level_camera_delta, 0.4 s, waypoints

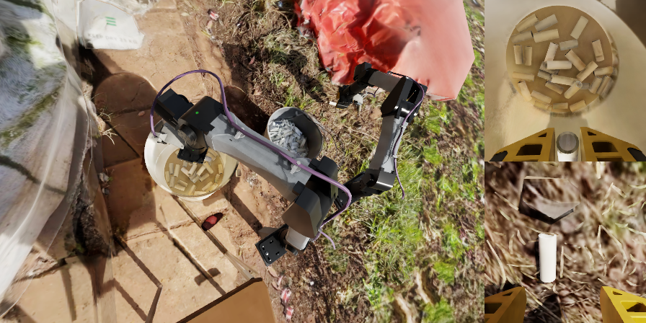R 749 793 624, 13 99 12, -13 13 -98, 47. L -13 570 188, -7 100 6, 27 -4 96, 13. Camera 930, 23 93 28, 97 -24 0

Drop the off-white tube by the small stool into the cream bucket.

R500499505502501501501 L505500497498500497487
